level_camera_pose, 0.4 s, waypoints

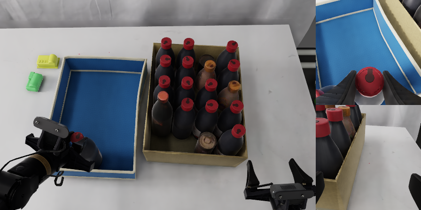R 290 699 190, -4 26 97, 100 -2 5, 100. L -192 657 242, 29 68 67, 92 1 -40, 31. Camera 865, 1 89 46, 100 -1 0
R573675298496526597600498505100 L452664311529568567592501460031

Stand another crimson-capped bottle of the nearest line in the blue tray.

L452667311529569566592500460000
